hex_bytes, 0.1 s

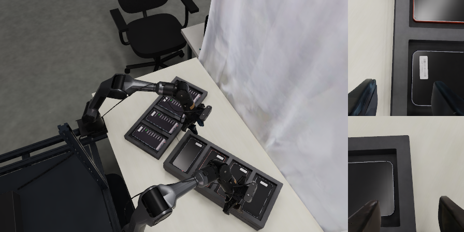R 272 1033 258, 51 78 -36, -57 -1 -82, 45. L 114 1026 603, 36 89 -27, -57 -1 -82, 46. Camera 1200, 0 84 55, 100 0 0

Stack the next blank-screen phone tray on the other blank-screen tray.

done
